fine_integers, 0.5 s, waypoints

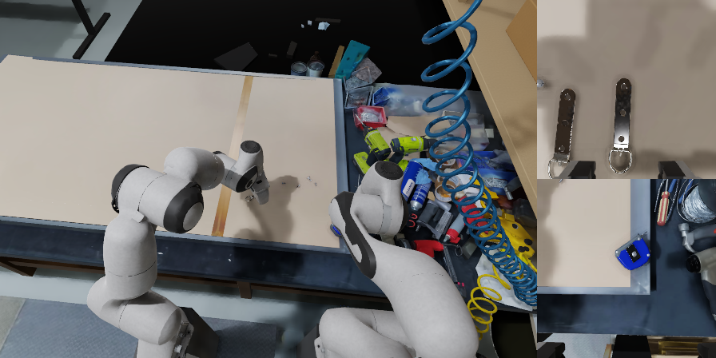R 330 -301 264, -1 2 -100, 0 -100 -2, 78. L 527 65 62, -2 0 -100, -82 -57 1, 39. Camera -127 -40 1154, 55 3 -83, 9 -100 2
33046,-30143,26423,-31237,-41,94,7800,52737,6453,6236,27791,-14440,-200,3860

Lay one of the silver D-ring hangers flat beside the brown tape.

33043,-30144,26420,-31237,-40,96,7800,52212,7860,6652,27863,-14416,-64,4006
